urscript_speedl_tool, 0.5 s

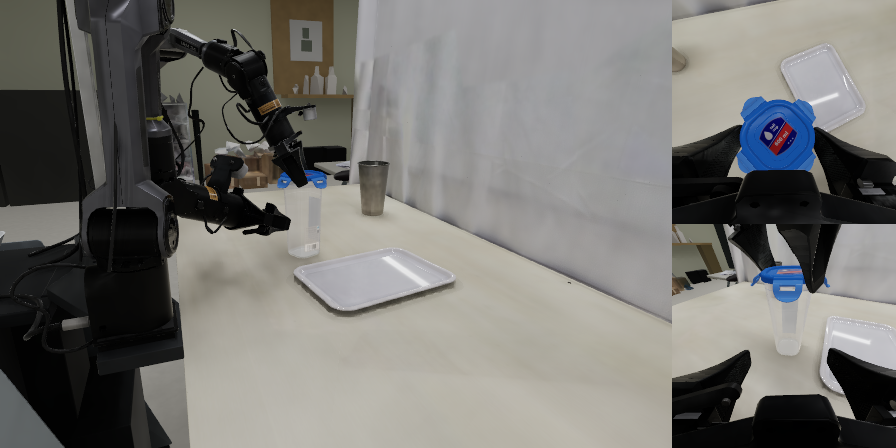R -136 220 751, 57 39 73, 79 1 -62, 98. L -70 152 831, 44 90 2, 4 0 -100, 88. Camera 323, 0 29 96, 100 0 0

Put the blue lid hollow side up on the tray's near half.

speedl(in_tool([0.000, 0.000, 0.000, 0.00, 0.00, 0.00]), a=5) # right
rq_move(0) # right
speedl(in_tool([0.027, 0.000, -0.078, -0.12, -0.03, -0.13]), a=5) # left
rq_move(43) # left
